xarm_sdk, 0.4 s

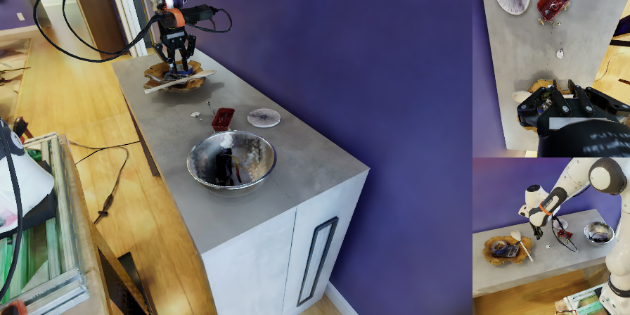R 467 260 135, 0 1 -100, -100 -8 0, 34. Camera 199 -530 439, 38 67 -64, 84 -53 -6
arm.set_servo_cartesian([467.3, 260.1, 135.3, -179.9, 0.4, -85.2])
arm.set_gripper_position(327)

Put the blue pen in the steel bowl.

arm.set_servo_cartesian([501.6, 370.8, 122.0, -180.2, -0.2, -80.2])
arm.set_gripper_position(330)
